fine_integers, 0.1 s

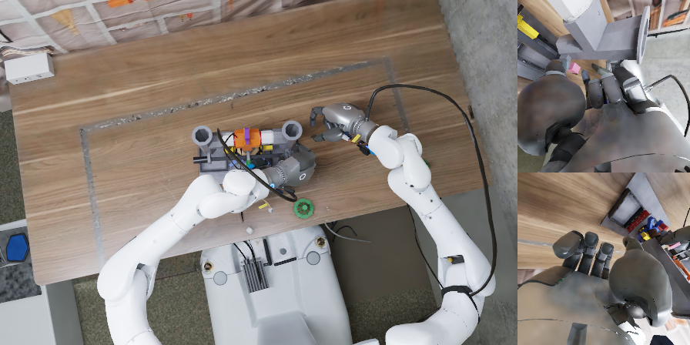R 574 -201 167, -9 47 -88, -96 18 20, 28, tips -49 -140 239, -46 -177 238, -11 -127 172, 11 -127 167, 23 -134 139. L 517 -126 195, 79 -9 -61, -6 -100 7, 27, tips -72 146 219, -71 183 221, -32 148 127, -13 151 125, 2 166 111. Camera 290 20 1384, 16 -3 -99, -21 -98 0
57394,-20147,16650,-17555,22316,6504,2768,-4863,-13992,23866,-4618,-17718,23781,-1075,-12721,17247,1071,-12661,16669,2283,-13390,13942,51691,-12628,19542,27368,-373,13507,2714,-7189,14552,21924,-7093,18287,22088,-3200,14792,12739,-1306,15067,12542,193,16576,11126

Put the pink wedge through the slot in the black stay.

56859,-21261,16581,-17491,22384,6342,2980,-4845,-14023,23857,-4595,-17664,23765,-1075,-12721,17246,1071,-12661,16669,2283,-13390,13941,51134,-12152,20420,27380,-364,13500,2972,-7179,14568,21920,-7085,18267,22085,-3200,14792,12738,-1308,15074,12531,192,16578,11125
